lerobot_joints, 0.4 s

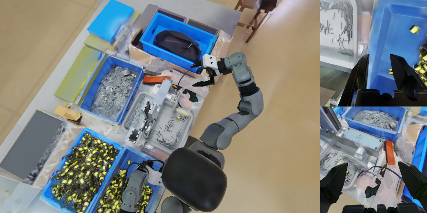R joints 38 -67 -83 -4 43 43 86, 173 -341 263, 68 43 -59, 52 -85 -3, 82. L joints -89 83 -73 -48 -6 -6 -73, 149 84 124, -7 -21 -97, -19 96 -20, 33. Camera 146 -6 853, 13 -23 -96, -86 -50 0
{"right_j1.pos": 37.6, "right_j2.pos": -67.3, "right_j3.pos": -82.5, "right_j4.pos": -4.4, "right_j5.pos": 43.5, "right_j6.pos": 43.1, "right_j7.pos": 85.9, "right_grip.pos": 100, "left_j1.pos": -88.5, "left_j2.pos": 82.8, "left_j3.pos": -73.3, "left_j4.pos": -47.9, "left_j5.pos": -6.2, "left_j6.pos": -5.8, "left_j7.pos": -72.8, "left_grip.pos": 40}

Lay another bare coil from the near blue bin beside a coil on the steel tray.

{"right_j1.pos": 37.6, "right_j2.pos": -67.3, "right_j3.pos": -82.5, "right_j4.pos": -4.4, "right_j5.pos": 43.5, "right_j6.pos": 43.1, "right_j7.pos": 85.9, "right_grip.pos": 100, "left_j1.pos": -87.8, "left_j2.pos": 87.5, "left_j3.pos": -74.5, "left_j4.pos": -47.7, "left_j5.pos": -0.8, "left_j6.pos": -13.1, "left_j7.pos": -75.6, "left_grip.pos": 41}
